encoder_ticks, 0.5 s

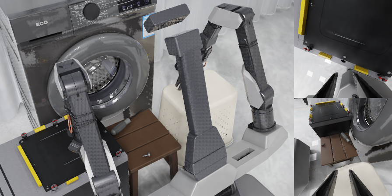R joints 14 97 -48 3 20 -58, 313 -200 466, 14 44 -88, 95 -31 0, 19. L joints -12 95 -42 27 4 -31, 193 300 455, -22 5 -97, 33 -94 -12, 28. Camera -581 575 1467, 61 -42 -67, -56 -83 0
2205,3156,1506,2082,2273,1388,19,1911,3124,1575,2359,2091,1696,28

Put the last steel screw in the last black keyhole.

2205,3156,1506,2082,2273,1388,19,1679,3152,1587,2291,2192,1369,27
